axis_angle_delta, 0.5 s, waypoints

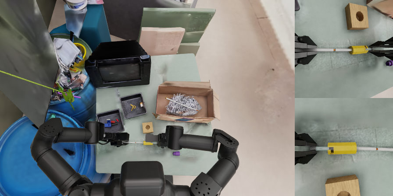R 290 -108 16, -1 19 -98, 100 2 -1, 11. L 290 115 22, -1 -54 -84, -100 2 0, 7. Camera 76 -7 1314, 38 -1 -92, 2 -100 2

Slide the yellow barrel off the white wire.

right position: 0.0 -1.8 0.5; rotation: -0.33 -0.07 0.94 0.2; gripper: 0.0
left position: 0.0 0.0 0.0; gripper: 0.0
